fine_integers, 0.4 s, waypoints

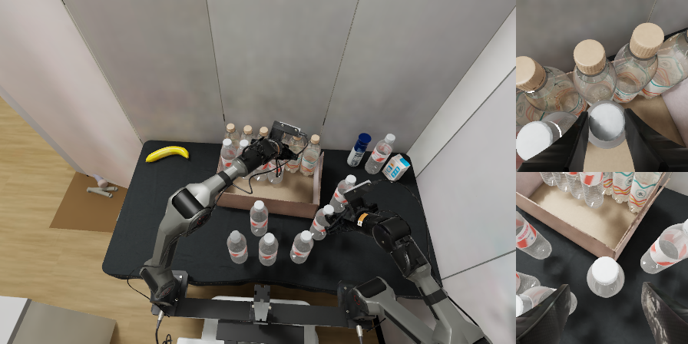R 201 -210 258, 53 32 -79, 50 -86 -1, 61. L 454 -29 224, 61 -20 -77, -34 -94 -2, 32. Camera -163 2 1057, 53 4 -85, 6 -100 0
20124,-21047,25828,-27157,-7313,-9349,6117,45421,-2929,22436,28183,-5132,10292,3207

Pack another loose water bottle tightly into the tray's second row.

20124,-21047,25828,-27173,-7306,-9366,6148,45750,-2472,21816,28270,-5059,9994,4457
